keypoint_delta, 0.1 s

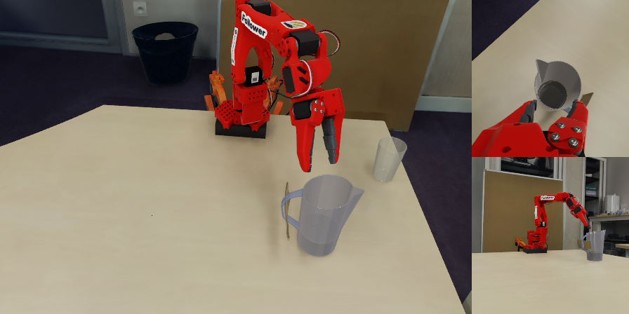R 128 352 437, 25 81 -53, -82 -12 -56, 40. Camera 483, 2 63 78, 100 -3 0

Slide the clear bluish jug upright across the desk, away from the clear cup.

R510497494501498498506503506
